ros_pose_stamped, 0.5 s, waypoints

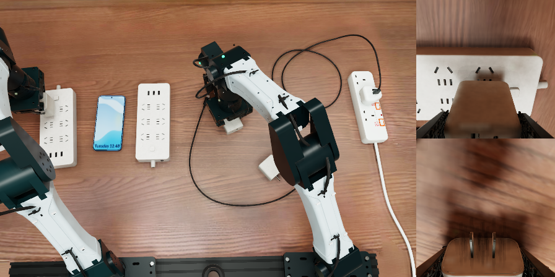R 380 -41 14, -12 -5 -99, 39 -92 0, 47. L 410 433 88, 5 0 -100, 99 9 5, 47. Camera 47 29 905, 30 -1 -95, -3 -100 0
right_pose: {position: {x: 0.3795, y: -0.0413, z: 0.0137}, orientation: {x: 0.977, y: 0.201, z: -0.065, w: 0.013}}
right_gripper: {position: 0.0473}
left_pose: {position: {x: 0.4101, y: 0.4329, z: 0.0877}, orientation: {x: 0.673, y: 0.740, z: 0.015, w: 0.017}}
left_gripper: {position: 0.0474}

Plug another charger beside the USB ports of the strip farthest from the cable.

right_pose: {position: {x: 0.3819, y: -0.0408, z: 0.0630}, orientation: {x: 0.978, y: 0.201, z: -0.059, w: 0.011}}
right_gripper: {position: 0.0033}
left_pose: {position: {x: 0.4165, y: 0.4362, z: 0.0788}, orientation: {x: 0.670, y: 0.742, z: 0.014, w: 0.019}}
left_gripper: {position: 0.0038}
